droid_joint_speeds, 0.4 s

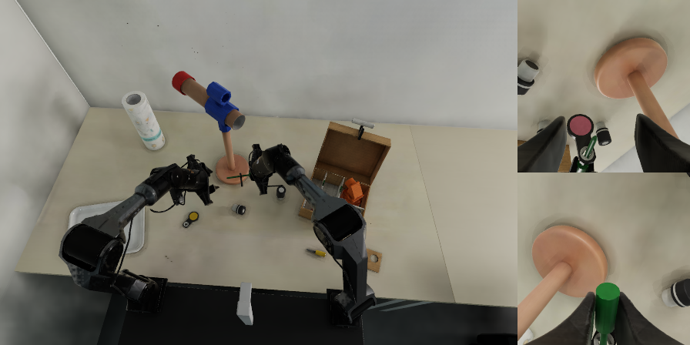R joints 37 116 -93 10 50 105, 384 1 132, 24 31 -92, -93 -22 -31, 15. L joints -19 89 -54 -26 30 -112, 340 136 151, 41 -36 -84, 86 44 24, 51. Camera -97 -41 1021, 48 2 -88, 6 -100 1

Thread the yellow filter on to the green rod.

[0.00, 0.00, 0.00, 0.00, 0.00, 0.00, 1.00, 0.15, -0.05, 0.35, -0.19, -0.14, -0.02, 0.48]
